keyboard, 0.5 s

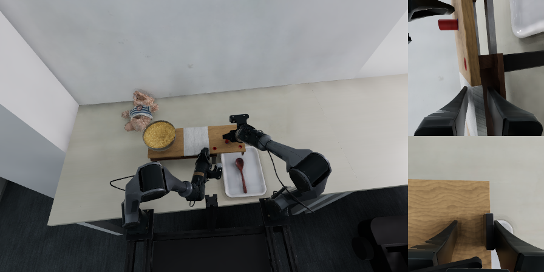R 144 848 512, 1 87 50, 100 -4 4, 46. L -14 874 439, 18 27 95, -5 96 -26, 24. Camera 1000, -2 86 52, 100 3 0

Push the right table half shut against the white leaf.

R> x1 L> f2
